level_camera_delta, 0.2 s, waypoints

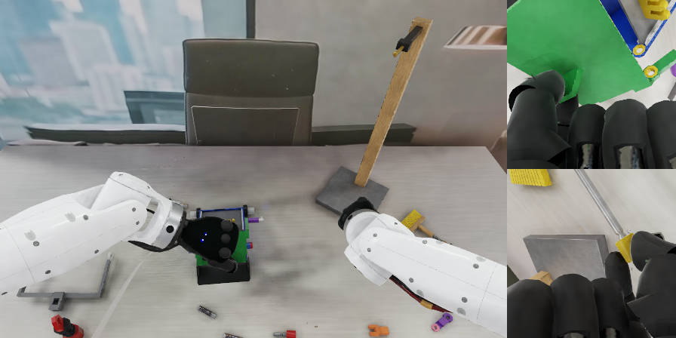R 258 648 394, 26 96 -6, -13 -2 -99, 11, tips -11 -138 188, -5 -153 187, -19 -117 104, -8 -115 99, 5 -116 88. L -66 608 306, 0 100 0, 99 0 11, 3, tips -7 151 192, -7 156 185, -13 122 113, 1 121 103, 13 122 90. Camera 695, 0 73 69, 100 0 0

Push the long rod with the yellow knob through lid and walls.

R499479506497504518489t500500500i500500500r500500500 L500500500500500500497t500500500i500500500
